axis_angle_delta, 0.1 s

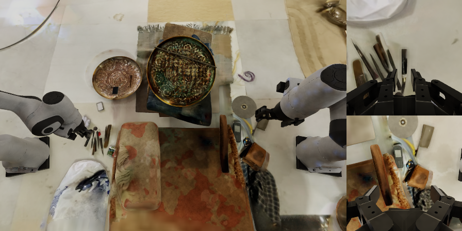R 74 -382 322, 1 1 -100, -23 -97 -1, 85. L 92 449 56, -19 5 -98, 28 96 -1, 24. Camera -154 -23 1017, 34 1 -94, 0 -100 -1

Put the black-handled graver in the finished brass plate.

left position: -0.8 0.3 -0.1; rotation: 0.35 0.91 -0.22 1.9; gripper: 2.5
